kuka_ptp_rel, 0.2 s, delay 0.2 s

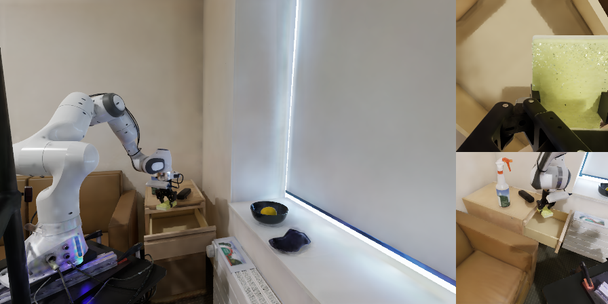R joints 35 47 -24 -108 35 151 -21, 620 100 26, 6 0 -100, -9 100 -1, 58. Camera -382 -806 542, 89 44 -14, 45 -89 2

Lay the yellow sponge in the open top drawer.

PTP_REL {A1 -1.57, A2 3.64, A3 1.91, A4 1.91, A5 1.24, A6 2.09, A7 0.18}
GRIP(17.8)
